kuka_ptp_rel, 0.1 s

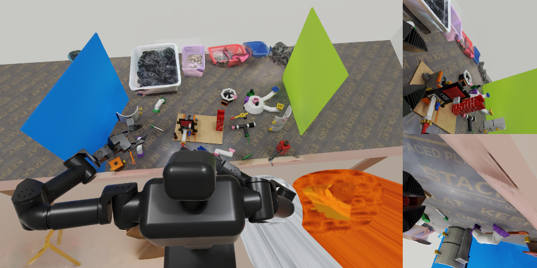R joints -10 -37 51 -128 79 2 38, 366 65 57, 59 68 -43, 7 49 87, 12. L joints -42 103 -74 -122 50 -30 -9, 410 250 204, 65 -73 -20, -75 -57 -34, 47. Camera -167 -34 1178, 49 0 -87, -3 -100 -1

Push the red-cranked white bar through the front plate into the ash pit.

R: PTP_REL {A1 -0.34, A2 0.09, A3 -0.11, A4 0.29, A5 -0.35, A6 -0.21, A7 -0.03}
R: GRIP(0.0)
L: GRIP(47.6)
